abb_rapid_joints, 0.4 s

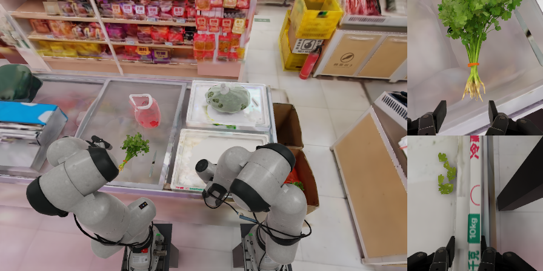R joints 70 15 -25 -155 -14 153 153, 258 -105 42, -3 -34 -94, -100 9 0, 37. L joints 43 -1 -7 -149 -30 151 91, 385 550 169, 23 -13 -97, -50 -87 0, 61. Camera -151 -2 1255, 55 1 -83, 0 -100 -1
T_ROB_R: MoveAbsJ [70.3,14.8,-24.9,-155.3,-14.2,152.7,153.4], vmax, fine, tool0;
T_ROB_R: g_MoveTo 36.7;
T_ROB_L: MoveAbsJ [43.5,-1.2,-7.4,-149.4,-29.7,151.3,91.5], vmax, fine, tool0;
T_ROB_L: g_MoveTo 61.4;

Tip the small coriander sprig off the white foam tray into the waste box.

T_ROB_R: g_MoveTo 60.6;
T_ROB_L: g_MoveTo 61.6;
